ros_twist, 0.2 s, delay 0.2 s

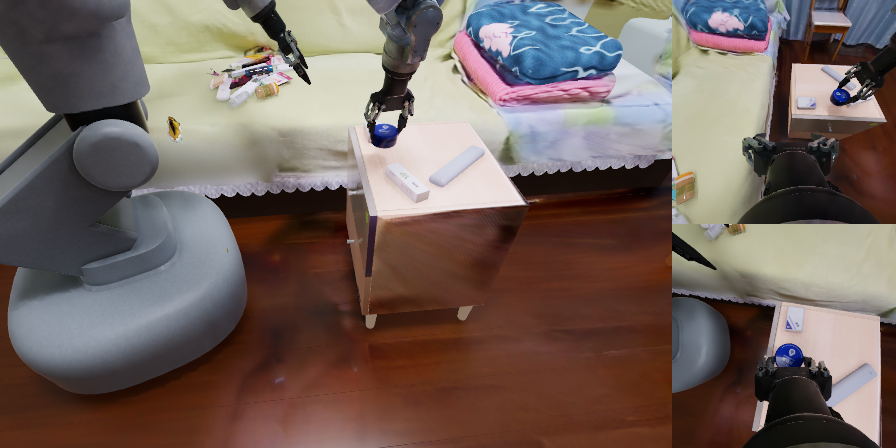R 557 -203 109, 6 25 -97, 98 -21 1, 64. L 471 38 178, 50 -17 -85, -33 -95 0, 102. Camera 116 -845 543, 32 66 -68, 90 -44 -1

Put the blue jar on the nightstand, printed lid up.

right_twist: {linear: {x: 0.045, y: -0.014, z: -0.035}, angular: {x: -0.01, y: -0.02, z: 0.06}}
right_gripper: {position: 0.023}
left_twist: {linear: {x: 0.000, y: 0.000, z: 0.000}, angular: {x: 0.00, y: 0.00, z: 0.00}}
left_gripper: {position: 0.103}
